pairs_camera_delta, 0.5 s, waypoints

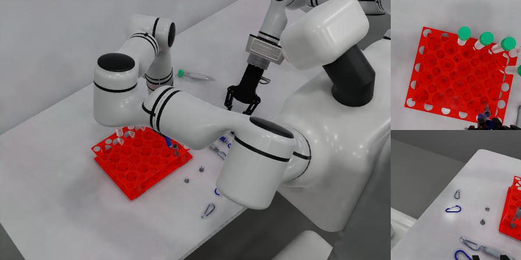R 104 -39 1312, -38 89 23, -90 -42 15, 33. L -73 1 1224, 2 58 82, 57 -68 46, 13. Camera 1118, 0 -60 -80

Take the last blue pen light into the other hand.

R: position x=-25 y=+30 z=-27 rotation rx=-14.4 ry=+11.4 rz=+15.8 grip=+1 | L: position x=+98 y=+1 z=+23 rotation rx=+21.4 ry=+20.1 rz=-3.3 grip=-13
